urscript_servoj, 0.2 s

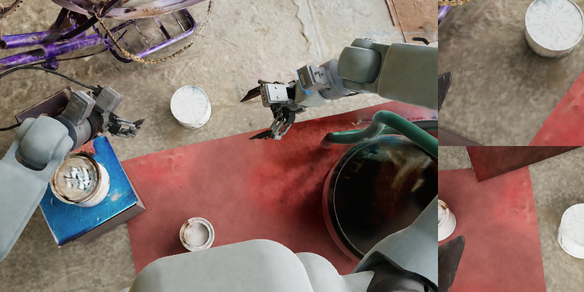R joints -138 -39 61 97 60 15 -34, 391 -129 309, -1 72 -70, 100 1 -1, 87. L joints 39 -39 16 -98 -39 42 18, 493 133 241, 39 -46 -80, -75 -66 2, 101. Camera 90 -6 1448, 22 -4 -97, -20 -98 0
servoj([-2.4085, -0.6728, 1.0607, 1.6867, 1.0485, 0.2673, -0.5874]) # right
rq_move(37) # right
servoj([0.6763, -0.6750, 0.2878, -1.7182, -0.6804, 0.7399, 0.3095]) # left
rq_move(2) # left

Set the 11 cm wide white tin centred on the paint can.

servoj([-2.3911, -0.6268, 1.0637, 1.6573, 1.0370, 0.2815, -0.6408]) # right
rq_move(38) # right
servoj([0.6372, -0.7897, 0.4499, -1.7153, -0.8796, 0.7412, -0.0854]) # left
rq_move(0) # left
